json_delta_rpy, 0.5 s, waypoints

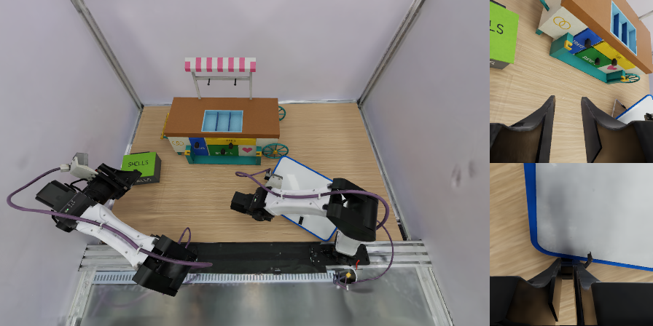R 174 -47 24, 54 -20 -82, -37 -93 -2, 13. L 211 378 244, 92 -20 -34, 9 -74 66, 28. Camera -116 13 863, 51 2 -86, -1 -100 -2

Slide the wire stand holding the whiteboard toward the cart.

{"right": {"position": {"x": -1.0, "y": -7.2, "z": 0.1}, "rotation": {"roll": -1.5, "pitch": 0.5, "yaw": 0.6}, "grip": 0.34}, "left": {"position": {"x": -0.2, "y": 0.4, "z": 0.1}, "rotation": {"roll": 0.1, "pitch": -0.3, "yaw": -0.1}}}
